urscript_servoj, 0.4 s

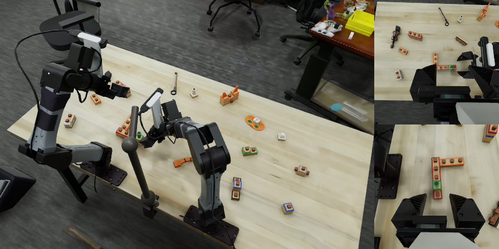R joints 51 98 57 -9 -30 -27, 200 152 80, -3 75 -66, 100 1 -4, 66. L joints 3 50 94 -89 2 2, 172 248 339, 69 0 -72, 0 -100 0, 93. Camera -382 -345 1064, 56 29 -78, 47 -88 0
servoj([0.8956, 1.7099, 1.0034, -0.1545, -0.5175, -0.4764]) # right
rq_move(74) # right
servoj([0.0481, 0.8814, 1.6354, -1.5580, 0.0406, 0.0335]) # left
rq_move(0) # left

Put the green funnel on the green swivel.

servoj([0.9142, 1.7588, 1.0023, -0.0497, -0.5489, -0.4909]) # right
rq_move(76) # right
servoj([0.0499, 0.8814, 1.6354, -1.5580, 0.0412, 0.0362]) # left
